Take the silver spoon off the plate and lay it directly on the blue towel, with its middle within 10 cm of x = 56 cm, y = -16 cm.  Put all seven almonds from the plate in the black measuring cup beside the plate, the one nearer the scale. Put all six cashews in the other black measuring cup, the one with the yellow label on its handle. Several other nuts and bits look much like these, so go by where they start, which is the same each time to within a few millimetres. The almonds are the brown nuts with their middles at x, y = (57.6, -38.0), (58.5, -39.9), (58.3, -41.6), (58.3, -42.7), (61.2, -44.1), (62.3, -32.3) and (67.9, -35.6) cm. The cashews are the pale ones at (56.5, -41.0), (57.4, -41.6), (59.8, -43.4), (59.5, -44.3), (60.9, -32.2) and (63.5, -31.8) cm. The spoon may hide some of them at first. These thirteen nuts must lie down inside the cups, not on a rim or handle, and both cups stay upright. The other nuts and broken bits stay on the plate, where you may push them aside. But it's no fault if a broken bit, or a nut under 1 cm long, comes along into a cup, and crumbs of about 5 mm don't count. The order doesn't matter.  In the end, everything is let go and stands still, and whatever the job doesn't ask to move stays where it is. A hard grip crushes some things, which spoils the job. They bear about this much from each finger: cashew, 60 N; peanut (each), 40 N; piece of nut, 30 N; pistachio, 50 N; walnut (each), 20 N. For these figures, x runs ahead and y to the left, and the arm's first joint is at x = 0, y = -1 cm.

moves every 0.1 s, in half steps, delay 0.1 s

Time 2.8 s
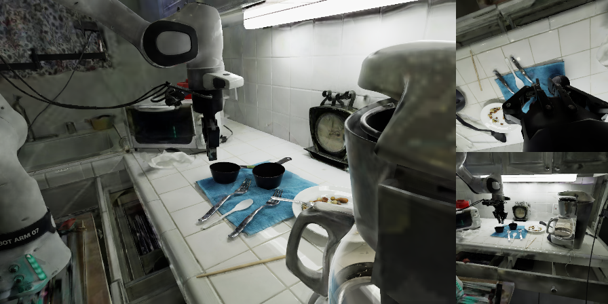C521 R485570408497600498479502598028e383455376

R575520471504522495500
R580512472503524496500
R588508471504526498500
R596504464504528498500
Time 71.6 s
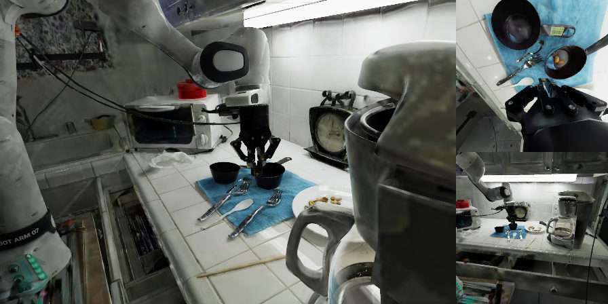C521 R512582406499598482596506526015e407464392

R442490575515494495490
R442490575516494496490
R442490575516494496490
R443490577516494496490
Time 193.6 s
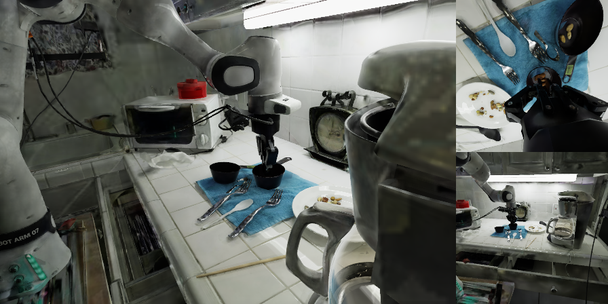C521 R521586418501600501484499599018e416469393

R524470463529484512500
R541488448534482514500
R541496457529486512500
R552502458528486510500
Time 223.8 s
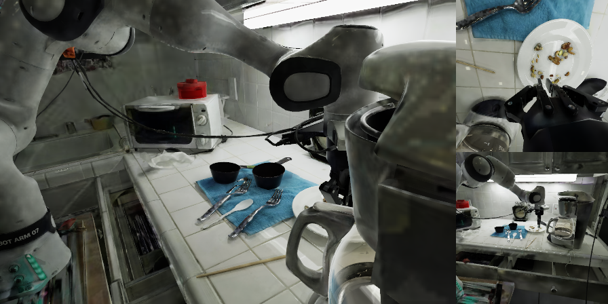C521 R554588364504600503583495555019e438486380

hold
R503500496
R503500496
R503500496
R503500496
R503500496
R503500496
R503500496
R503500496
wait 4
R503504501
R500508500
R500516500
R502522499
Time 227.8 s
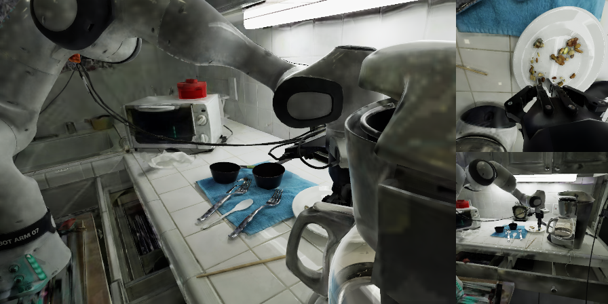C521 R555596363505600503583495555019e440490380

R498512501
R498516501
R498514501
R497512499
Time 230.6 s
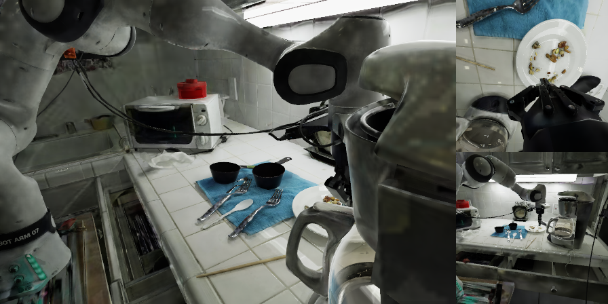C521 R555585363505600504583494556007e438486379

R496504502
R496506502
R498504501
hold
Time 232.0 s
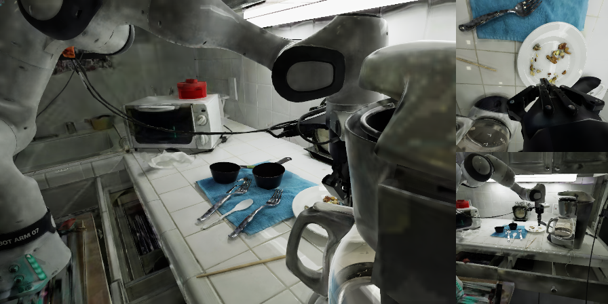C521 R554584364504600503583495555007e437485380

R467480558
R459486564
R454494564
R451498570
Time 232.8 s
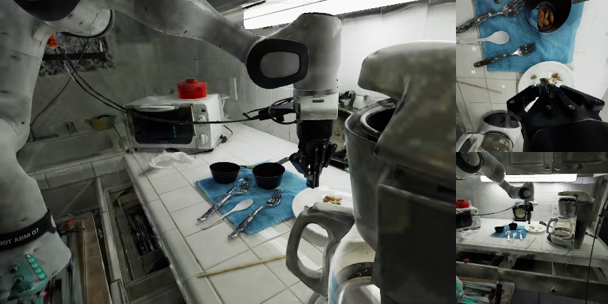C521 R542581386501600502584498554007e428476387

R462498553
R461498556
R456496567499502498493
R469496554
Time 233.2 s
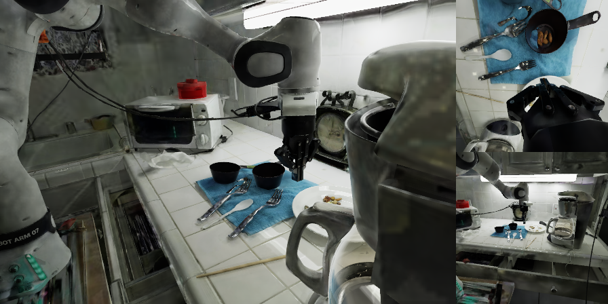C521 R536581395501600502584499554007e423473389

R467496559
R467496562
R460498572
R457496583499502498493
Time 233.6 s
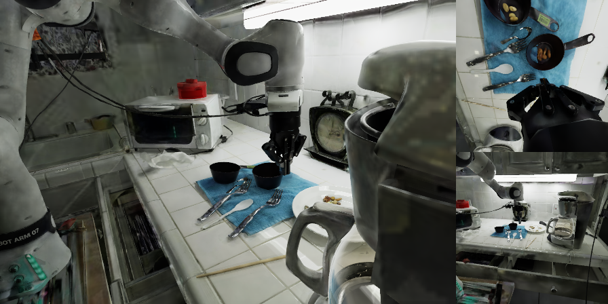C521 R530581405500600501584499554007e419470391

R456496581
R469494563
R481504541499502498493
R491514522
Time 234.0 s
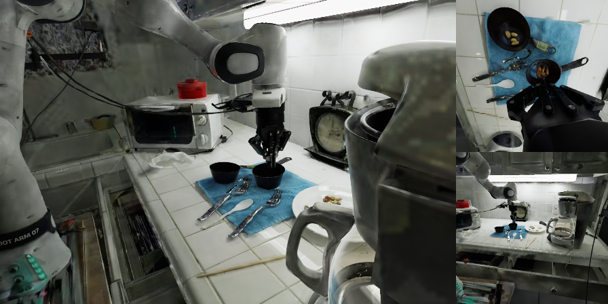C521 R523581416500600500585500553007e415468393

R501526511
R505532506
R510534506
R514534506
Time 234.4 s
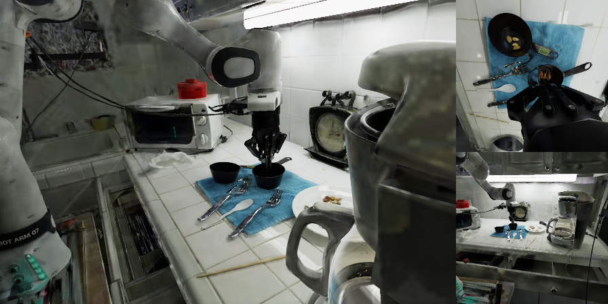C521 R521584417499600499585501553007e415468393

R517532507
R518530509
R518528509
R518528509
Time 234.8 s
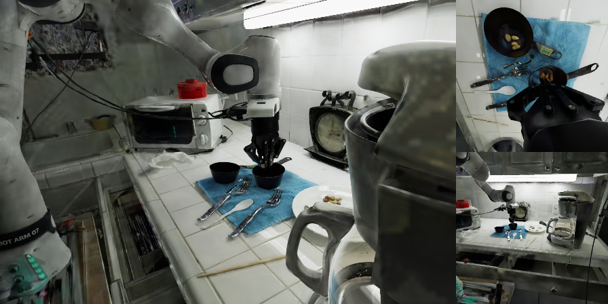C521 R520588417499600499585501553007e416469394

R518524509
R518520509504502498514
R518514509504502498513
R519510511504502500512
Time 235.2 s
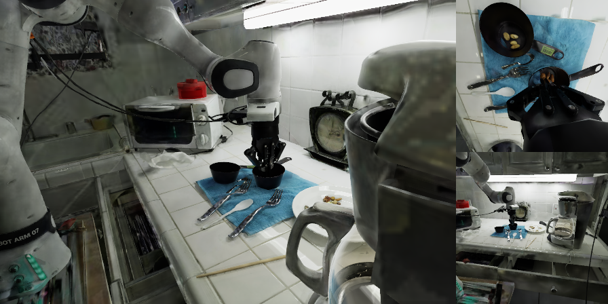C521 R520590417500600498585501553012e416470395

R517508511
R519508511
R519508511
R517506507
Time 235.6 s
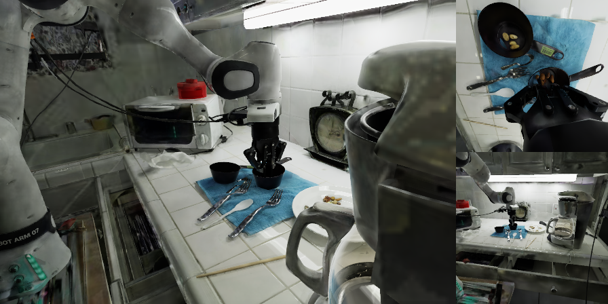C521 R521591417500600499585501552020e417470395

R513504504
R508500503
R504498503
hold
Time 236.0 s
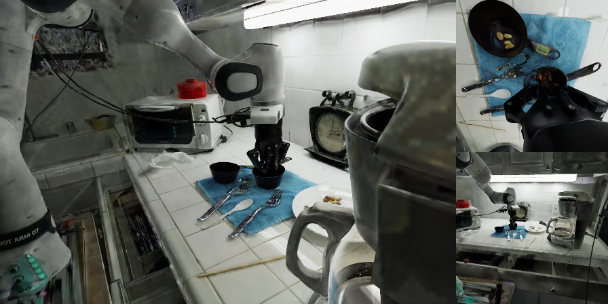C521 R523592418500600500586500551020e419471395

R496498500
R495498498
R495498498
R495498498
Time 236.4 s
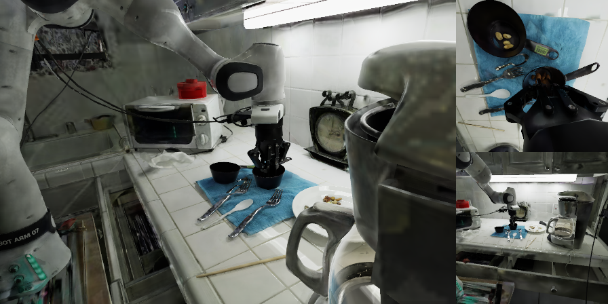C521 R523591418500600500586500552020e419471395

R495498498
R495498498
R495498498
R495498498
R495498498
R495498498
R495498498
R495498498
R495498498
R495498498
R496498497
R497498499
hold
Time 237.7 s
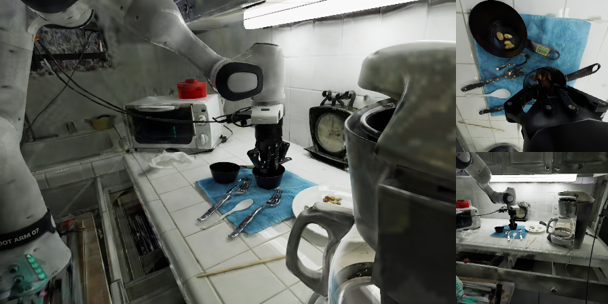C521 R523591418500600500585500552020e419471395

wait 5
R500488500
R500478500
R500450500497500499500
R502428499
R506436490490500498500
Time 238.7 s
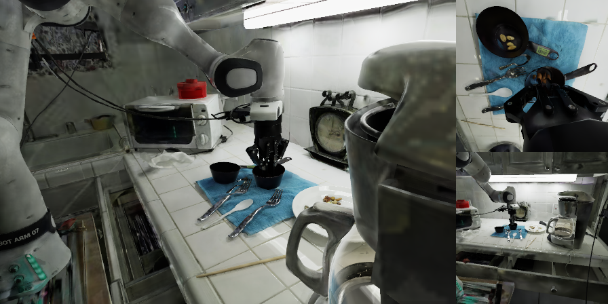C521 R522588418499600501585500552020e417470394

R512452480485500497500
R526476453480502497500
R534494431479504498500
R538500429481504498500
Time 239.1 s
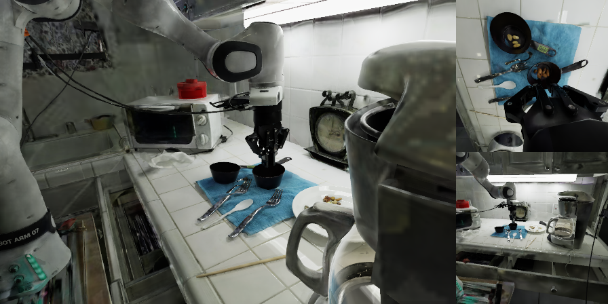C521 R522580415500600499585501553020e414468392

R545504421481504498500
R551506415483504497500
R558508407481502498500
R550508427484500499500
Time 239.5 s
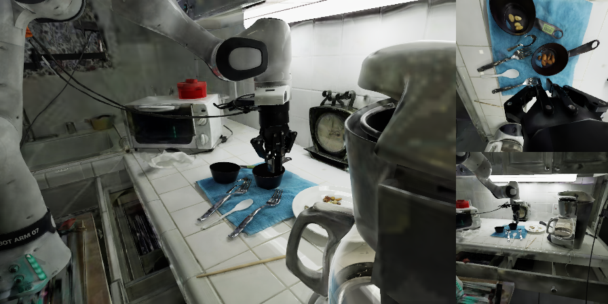C521 R525580404500600494586503550020e416468391

R552508426484498499500
R553506424484498499500
R556506413483498497500
R549506428484498499500
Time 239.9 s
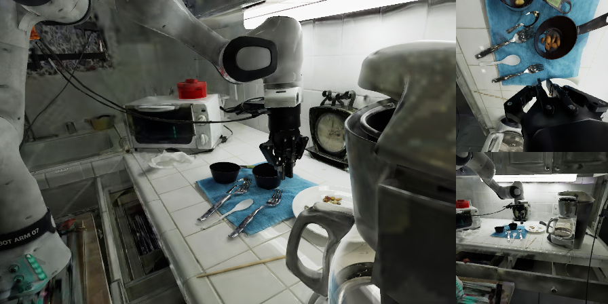C521 R530580393500600490587505549020e418470390

R549506425484498499500
R552506422484498499500
R556506413481498498500
R550508427484498499500
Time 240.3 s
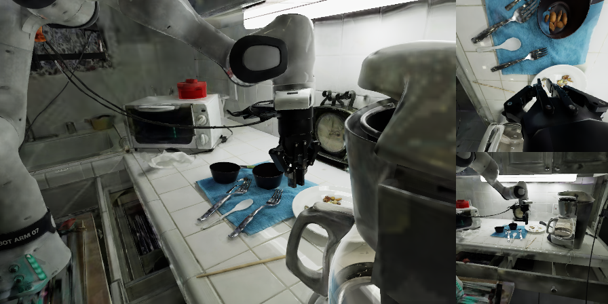C521 R534580382501599487587506549020e421471389

R551508424482498500500
R552508422482498500500
R557506415482498500500
R549506430484498499500
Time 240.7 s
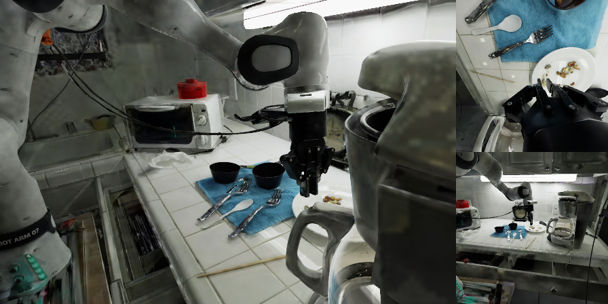C521 R538580371501598483587508548020e425474388

R549514437484498499500
R547520447482496500500
R548524453482496500500
R544522459485496501500
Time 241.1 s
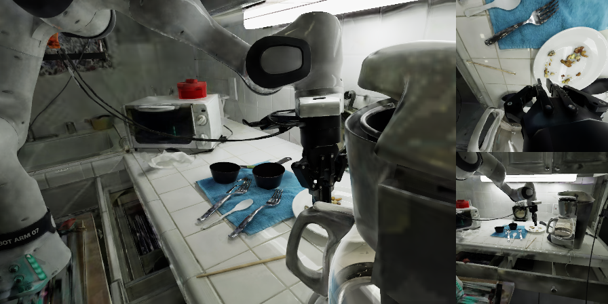C521 R542581363501598479588509547020e428477387

R543524469487498500500
R540526477488498499500
R537526484488498499500
R535526489491496500500
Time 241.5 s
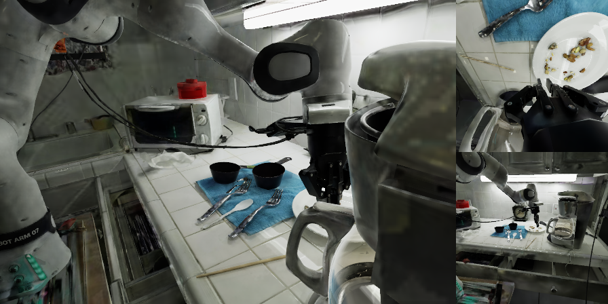C521 R545583360501597477588511547020e431480387

R536526491491496500500
R533520490492498497500
R532522493493498499500
R532522493495498498500
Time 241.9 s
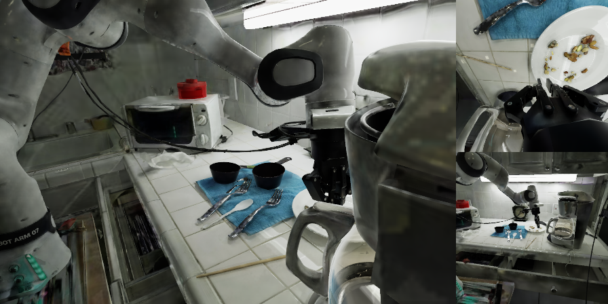C521 R546586359500597476587512547020e433482387

R530518493495498498500
R529516496495498498500
R526514498495498498500
R524512499495498498500
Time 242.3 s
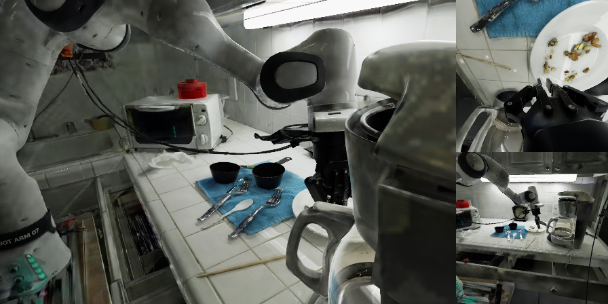C521 R547587358500597475587512547020e434483387

R524512499
R524510499
R521510498
R515508499
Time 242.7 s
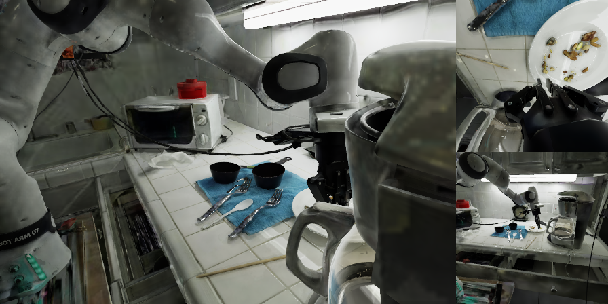C521 R549588359500597474587512547020e435484388

R510504497
R504500495
R501496497
R497496499
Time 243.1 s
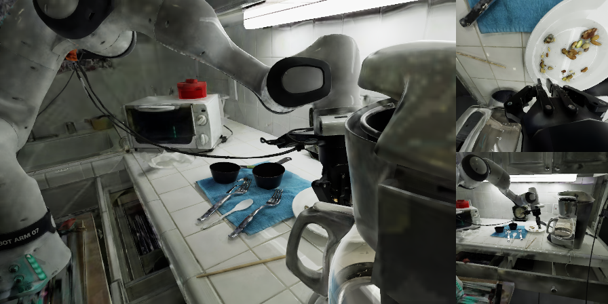C521 R550589358501596473587513548020e437486388

R496496502
R495498503
R495498503
R495498503
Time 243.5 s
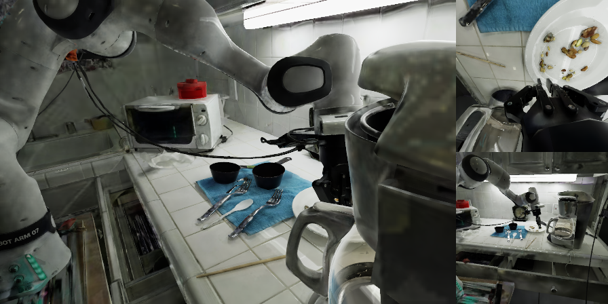C521 R551589358501596473587513548020e437486388

R494498501
R494498501
R494498501
R494498501
R494498501
R494498501
R494498501
R496500502
hold
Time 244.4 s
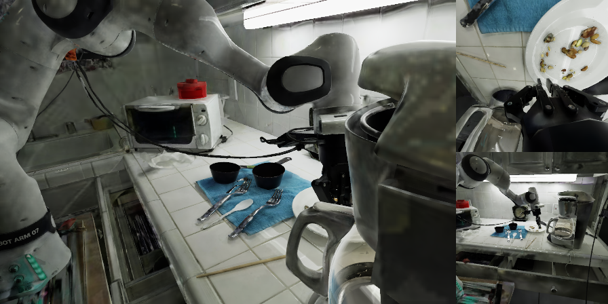C521 R550588358501596473587513547020e436486388

hold
hold
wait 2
R501502502500500500494
R502506504500500500494
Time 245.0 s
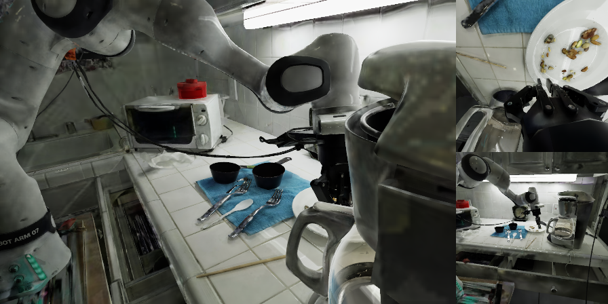C521 R550588358501596473587513547019e436485387

R502512504
R504520503
R507526501
R511530499
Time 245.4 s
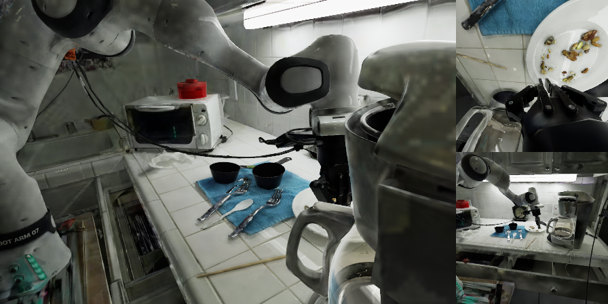C521 R549589359500596473587513548014e436486388

R515532499
R519534497
R521530496
R521524496
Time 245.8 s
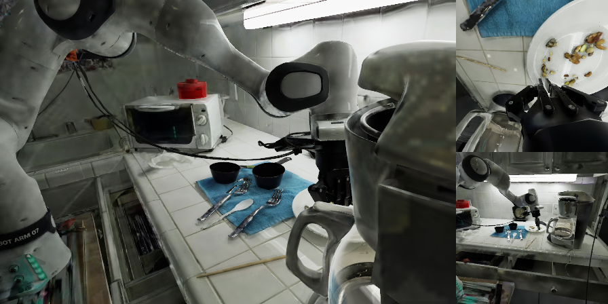C521 R549592359499596473587514547014e437486388

R521518496
R521514498
R521514501
R516514505
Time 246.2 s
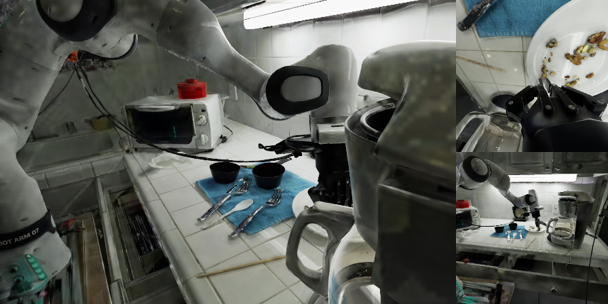C521 R549593359499596473587514547014e437487388

R512514510
R510512511
R507512510
R506510508
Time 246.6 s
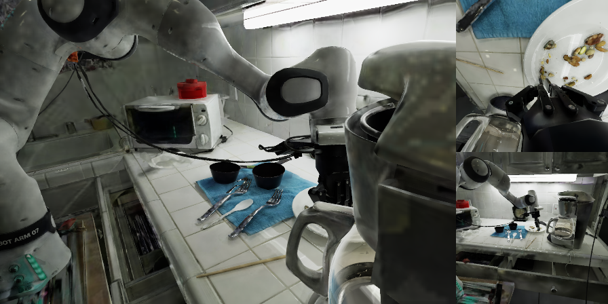C521 R549594360500596473587514547014e438487388

R506510504
R506510504
R507508501
R507508501
R507508501
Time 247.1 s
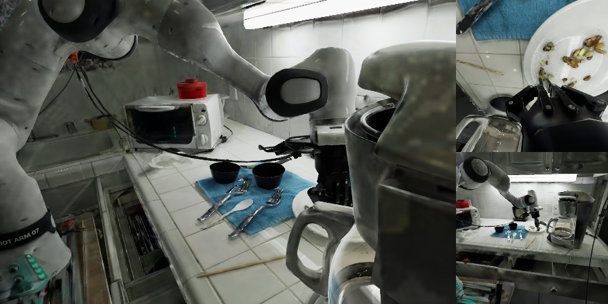C521 R549594361500596473587513547014e438487388

R505508502
R504506500
R502504499
hold
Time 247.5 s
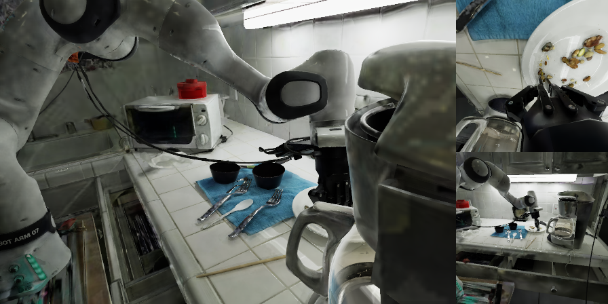C521 R550595361501596473587513548014e438488389

hold
hold
hold
hold
hold
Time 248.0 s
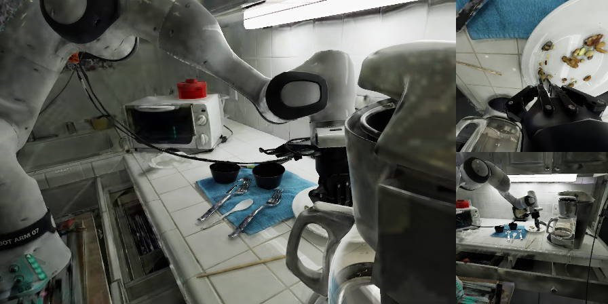C521 R550595361501596473587513547014e438488389

hold
R500500500
R502500499
R503498496
R504498495
R503498496
R504498498
R504498498
R504498498
R504498498
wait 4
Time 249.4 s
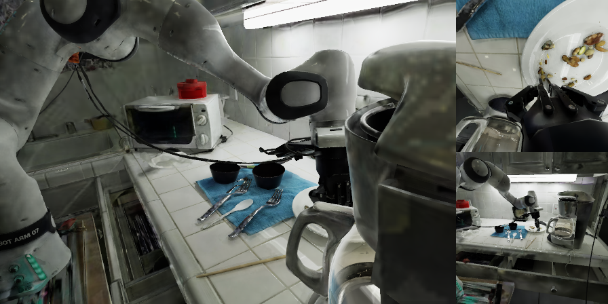C521 R550595361501596473588512547014e438488389

hold
hold
R499504498
R499508498
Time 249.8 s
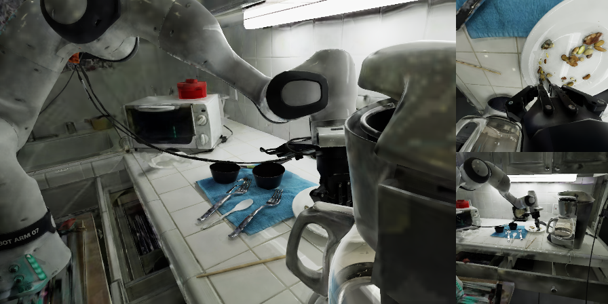C521 R550595360501596473587512547014e438488389

R498510501
R499512503
R498512501
R498512501
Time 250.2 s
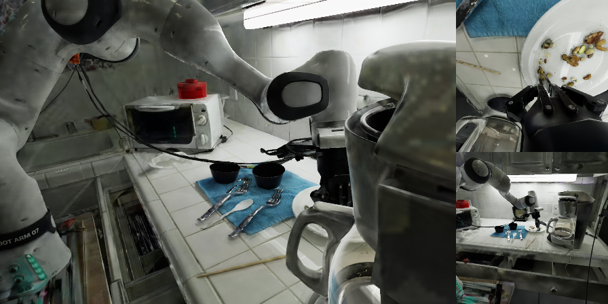C521 R551595360501596473587512547014e438488389

R496514502500500500485
R496516502500500500485
R496516502500500500489
R496516502500500500494
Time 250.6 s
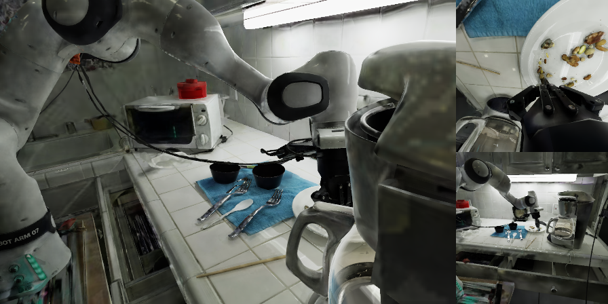C521 R551596360501596473587513547006e438489389

R496516502500500500494
R496516502500500500494
R496512502
R496510502
R496492502
R496474502
R496454502
R496432502
R491432500
R487438500
